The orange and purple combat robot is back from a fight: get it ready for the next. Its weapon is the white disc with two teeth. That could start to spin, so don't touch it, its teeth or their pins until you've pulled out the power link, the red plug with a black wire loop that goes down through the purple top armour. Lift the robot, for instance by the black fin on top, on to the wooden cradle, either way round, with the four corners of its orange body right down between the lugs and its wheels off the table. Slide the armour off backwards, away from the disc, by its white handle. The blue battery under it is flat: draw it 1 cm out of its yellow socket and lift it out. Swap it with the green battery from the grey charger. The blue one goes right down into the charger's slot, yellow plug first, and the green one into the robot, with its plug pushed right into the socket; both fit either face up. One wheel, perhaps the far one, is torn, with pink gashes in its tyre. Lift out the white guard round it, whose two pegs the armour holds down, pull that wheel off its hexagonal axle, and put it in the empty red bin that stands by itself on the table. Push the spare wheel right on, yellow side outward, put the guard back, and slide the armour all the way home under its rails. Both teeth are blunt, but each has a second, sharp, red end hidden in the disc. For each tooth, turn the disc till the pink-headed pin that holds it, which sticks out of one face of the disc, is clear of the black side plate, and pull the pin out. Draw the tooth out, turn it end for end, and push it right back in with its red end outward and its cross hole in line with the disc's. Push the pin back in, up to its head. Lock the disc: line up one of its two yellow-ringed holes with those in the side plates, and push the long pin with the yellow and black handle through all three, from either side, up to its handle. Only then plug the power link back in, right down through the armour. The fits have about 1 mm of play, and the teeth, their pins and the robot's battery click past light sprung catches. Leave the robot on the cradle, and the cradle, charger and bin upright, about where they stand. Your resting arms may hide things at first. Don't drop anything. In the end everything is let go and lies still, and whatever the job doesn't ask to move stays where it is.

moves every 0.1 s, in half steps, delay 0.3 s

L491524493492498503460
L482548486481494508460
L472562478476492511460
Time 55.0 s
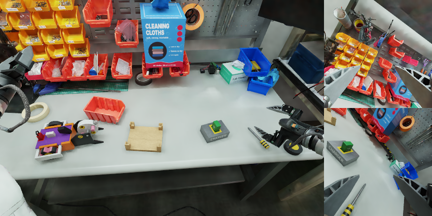C547 R601635365460542582552437558084e610638238 L403566368504480598589456488083e430642256

L473564476476492511473e447498441
L478558479479494509485e443494437
L482562482476496511495
L480566481474496511500
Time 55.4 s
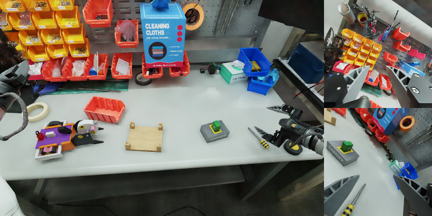C547 R601635365460542582552437558084e610638238 L398577365500495600592460498028e426642251

L478558481477496509500e449478441
L480560481477496509500e449472439
L478568479474496511500
L480562481477498509500
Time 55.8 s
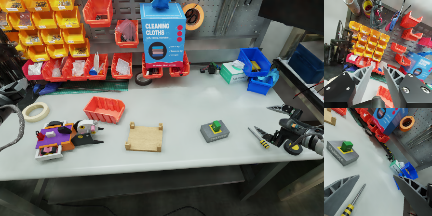C547 R601635365460542582552437558084e610638238 L394589361497511599594467507023e416639239

L480558481477498509500e459464453
L472564478475496509500e456456448
L476562481477498509500
L478564481475498509500
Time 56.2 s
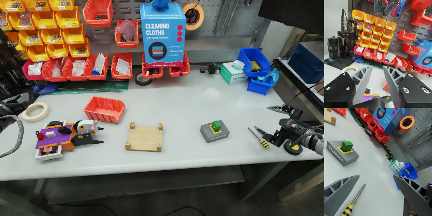C547 R601635365460542582552437558084e610638238 L391599357494525597596474513023e409635231

L476568479473498509500
L478560481477498507500e470452466
L476562479477498507500e471450470
L476566479475500509500
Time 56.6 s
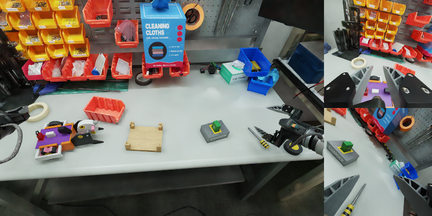C547 R601635365460542582552437558084e610638238 L386613353490542590597484518023e401626222

L478560481477500507500
L487536488485500504500
L489528491488500503500e480452483
L489530491487500504500e478444481
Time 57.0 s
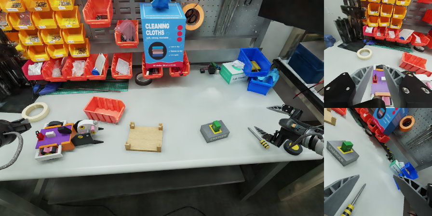C547 R601635365460542582552437558084e610638238 L381625349487555582598492521023e397617218

L485532488487500504500
L491528491490500503500
L493522493492500501500e489460491
L495516495494500501500e487454488
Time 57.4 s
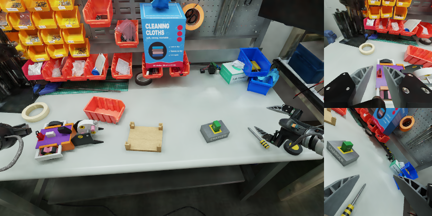C547 R601635365460542582552437558084e610638238 L379630347486561578598496521023e394609216

L491514493494500503500
L493516493494500501500
L495514493494500501500
L495514495e493466495
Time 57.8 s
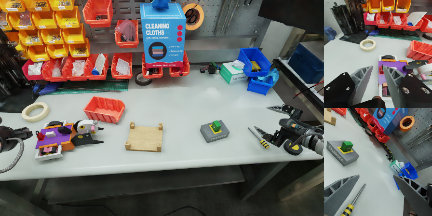C547 R601635365460542582552437558084e610638238 L378633346485565575598499521023e392603215

L496510498e495468495
L496506498
hold
hold
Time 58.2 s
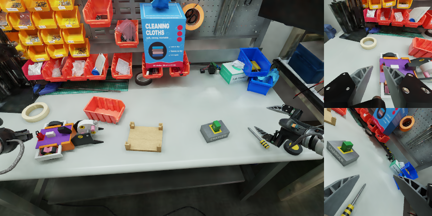C547 R601635365460542582552437558084e610638238 L377635346484566573598500521023e391600214

hold
L509516507
L520534517
L522546517496500501500
L518544516
